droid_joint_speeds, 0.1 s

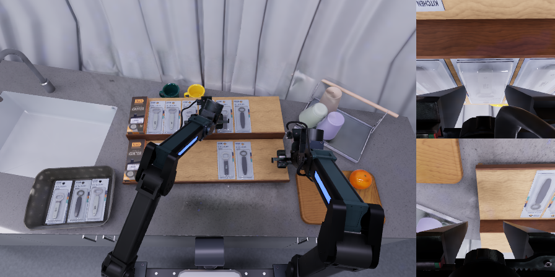R joints -8 94 56 -25 -4 -6, 373 -283 176, 43 0 -90, -1 100 0, 58. L joints -26 148 117 -22 -17 -22, 579 19 103, 63 2 -78, -2 100 1, 51. Camera -5 -6 1035, 47 2 -88, 1 -100 -1

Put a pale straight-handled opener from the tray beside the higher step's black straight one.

[0.00, 0.00, 0.00, 0.00, 0.00, 0.00, 0.33, 0.01, -0.01, -0.02, 0.00, 0.03, 0.01, 0.81]
